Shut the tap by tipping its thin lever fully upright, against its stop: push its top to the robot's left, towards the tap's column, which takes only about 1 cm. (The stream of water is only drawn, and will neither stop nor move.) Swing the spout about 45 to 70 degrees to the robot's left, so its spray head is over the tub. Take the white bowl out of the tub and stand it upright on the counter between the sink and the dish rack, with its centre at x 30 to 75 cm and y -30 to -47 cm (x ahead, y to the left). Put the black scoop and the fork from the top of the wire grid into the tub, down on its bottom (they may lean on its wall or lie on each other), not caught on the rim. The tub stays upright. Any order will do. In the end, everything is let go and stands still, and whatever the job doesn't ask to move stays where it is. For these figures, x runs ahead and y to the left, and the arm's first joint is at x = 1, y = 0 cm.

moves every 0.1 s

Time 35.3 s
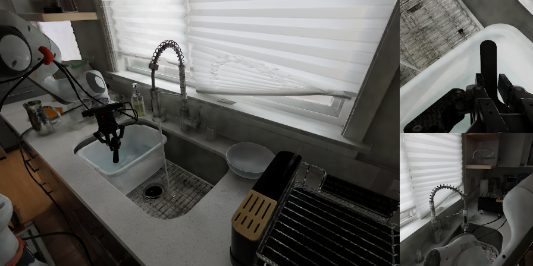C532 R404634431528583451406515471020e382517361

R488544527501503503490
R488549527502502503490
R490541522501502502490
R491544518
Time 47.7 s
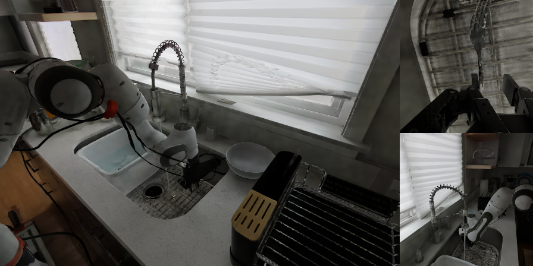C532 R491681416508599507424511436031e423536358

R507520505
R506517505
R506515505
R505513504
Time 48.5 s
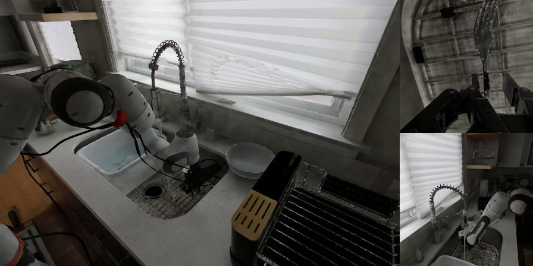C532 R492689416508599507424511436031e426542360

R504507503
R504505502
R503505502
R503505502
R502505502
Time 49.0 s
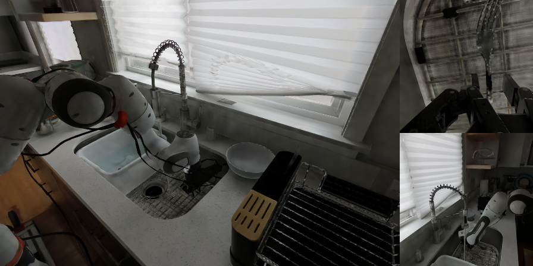C532 R493689417509599507424511436031e426543360

R502505501
R501506500
R500506500
R500506499
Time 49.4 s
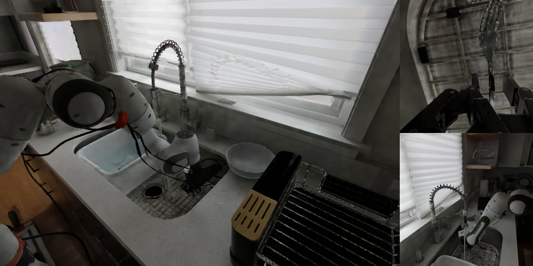C532 R493689417509599508424512436031e426543360

R500506499
R499506499
R499503499
R499501499
R499501499500499500469
R499501499500499500469
R499501499500499500472
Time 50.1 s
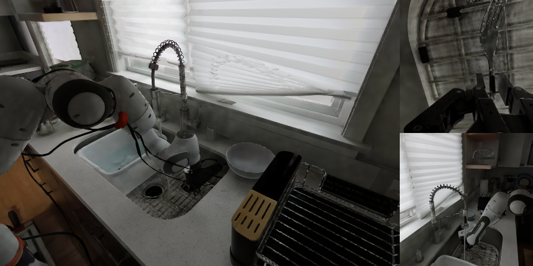C532 R493689418510599508424513436015e426543360

R499499498499500500481
R499499498499500500490
R499499498499500500493
R499499498499500500493
R499499498499500500493
R499499498
R499499498
R499499498
R498499498
R494477494
R490454491499501500493
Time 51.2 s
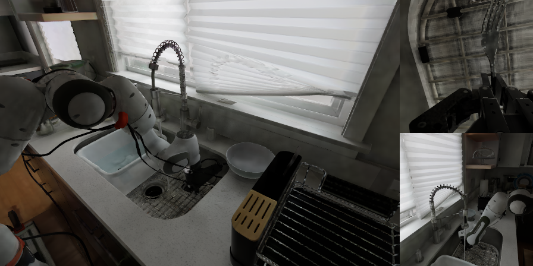C532 R493688418510599508424513436008e426542360

R478439479499504500493
R465427468499508501493
R466439469499507501493
R458441463499508501493
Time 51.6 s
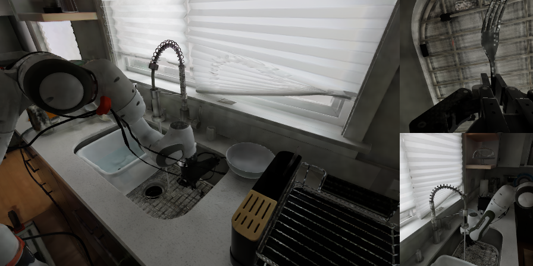C532 R489675413510599508422513439008e420530355

R453443459499510501493
R447440456499512501493
R457450466499509500493
R454446466500509500493
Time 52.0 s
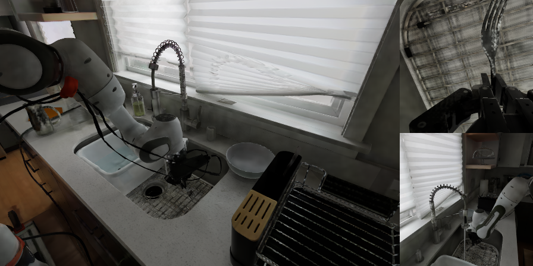C532 R479663404510599507417513446008e409518347

R449444467500510500493
R442440466499511500493
R453451474499509500493
R448449479500507500493
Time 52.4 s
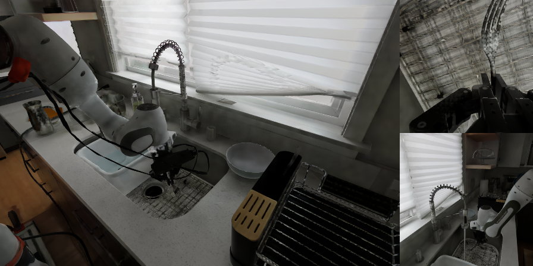C532 R467651398511599505412512453008e397509337

R444448483500505500493
R436446489500504500493
R430444496501504500493
R446456496501503499493
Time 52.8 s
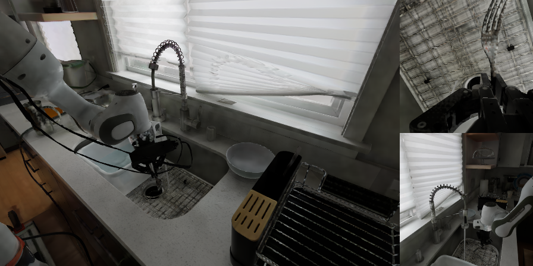C532 R451639398510599505411511456008e386503325

R452463499501503499493
R458469500500503499493
R457471504500503499493
R466477503
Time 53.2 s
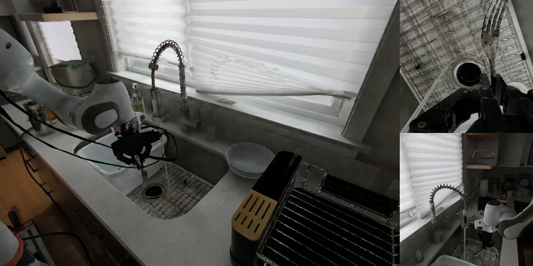C532 R439632400510599505410511457008e378501317

R465478508
R464480511
R460480515500503499493
R467482511500503499493
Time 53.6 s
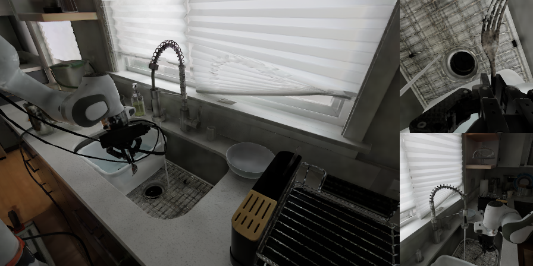C532 R429629405511599505410512458008e374501315

R468484516500505499493
R469486520500507500493
R466487527500509500493
R473489522500508500493
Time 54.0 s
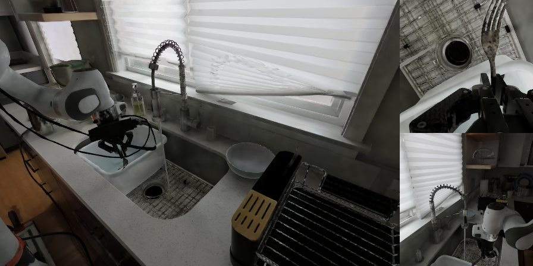C532 R420626411512599505408513462008e372501315

R474494526500508500493
R476498530499509501493
R474501536499509501493
R480501529499507501493
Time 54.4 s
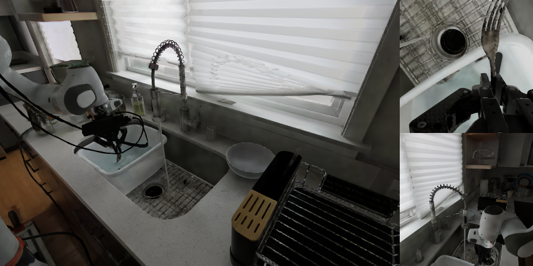C532 R412626420512599505406513468008e373501320

R481504531498507500493
R482507533498508500493
R480509538498509499493
R484506531498507499493
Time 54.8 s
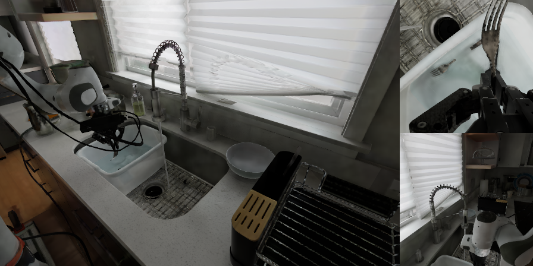C532 R406630429511599504404512474008e376503328

R485510532498506499493
R487514533499506499493
R486517537499506499493
R489513530499505499493
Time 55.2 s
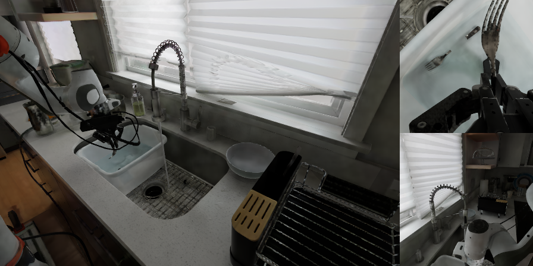C532 R402635437511599503403511479008e380505337

R492519531499503499493
R495523532
R496529534
R497522529
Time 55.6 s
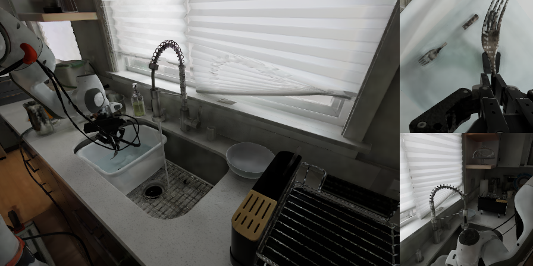C532 R399642445511599501403511479008e385510347

R499526528
R503529528
R505533530502502498493
R505526524502502498493
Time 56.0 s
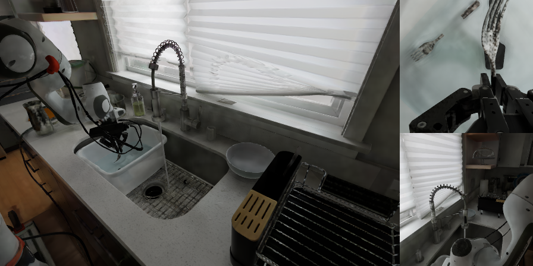C532 R399652451510599501403510480008e389516356

R506529524
R507530525
R508534528
R507526523
